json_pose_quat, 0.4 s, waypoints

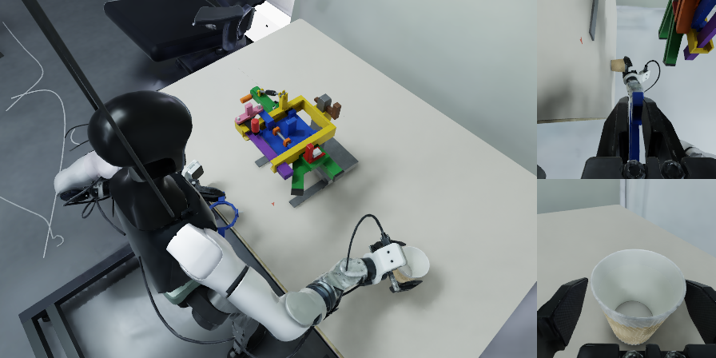R 366 -387 70, 85 -47 -23, -49 -87 0, 81. L 139 30 86, 67 -75 0, -1 0 100, 10. Camera -35 -357 824, 34 40 -85, 76 -65 0
{"right": {"position": [0.366, -0.387, 0.070], "rotation": [0.157, 0.758, -0.196, 0.602], "gripper": 0.081}, "left": {"position": [0.139, 0.030, 0.086], "rotation": [0.661, 0.660, 0.249, 0.255], "gripper": 0.010}}

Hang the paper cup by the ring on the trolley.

{"right": {"position": [0.366, -0.388, 0.070], "rotation": [0.154, 0.757, -0.200, 0.602], "gripper": 0.072}, "left": {"rotation": [0.661, 0.661, 0.249, 0.255], "gripper": 0.000}}
